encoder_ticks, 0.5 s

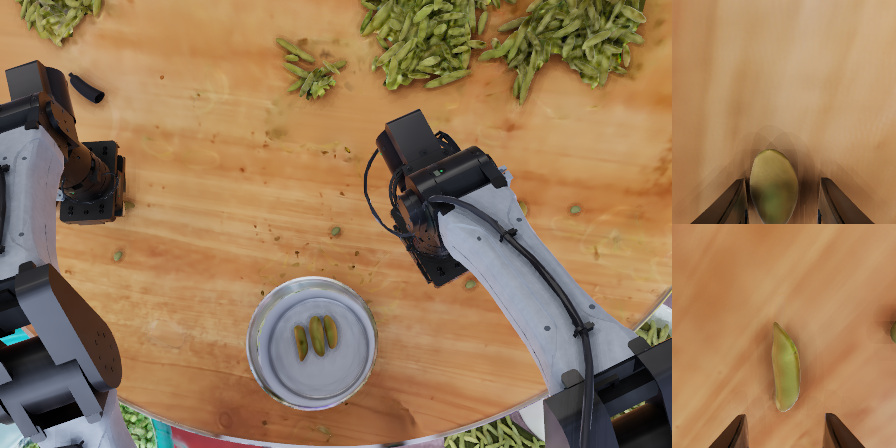R joints 26 125 97 -62 0 85, 374 -37 45, 0 0 -100, -86 -51 0, 32. L joints 20 142 119 -67 0 -74, 448 382 13, 0 0 -100, 100 6 0, 32. Camera 192 28 836, 26 6 -96, 2 -100 -6
2342,3471,3151,1343,2047,3018,32,2274,3659,3397,1288,2051,1212,32

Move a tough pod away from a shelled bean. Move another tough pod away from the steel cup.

2335,3481,3141,1358,2047,3003,32,2277,3661,3389,1291,2051,1211,32
